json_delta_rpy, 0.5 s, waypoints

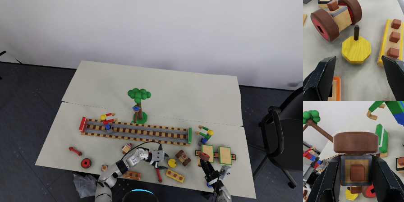R 268 -270 136, 88 47 -8, 28 -64 -71, 31. L 269 -97 38, -3 -86 -51, -100 3 2, 57. Camera 49 -21 1073, 49 3 -87, 9 -100 1

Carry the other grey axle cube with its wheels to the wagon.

{"right": {"position": {"x": -0.1, "y": -0.9, "z": -0.2}, "rotation": {"roll": -0.1, "pitch": 0.1, "yaw": 0.0}, "grip": 0.00}, "left": {"position": {"x": 1.4, "y": -31.6, "z": -15.2}, "rotation": {"roll": -1.0, "pitch": -0.6, "yaw": -0.5}, "grip": 0.69}}
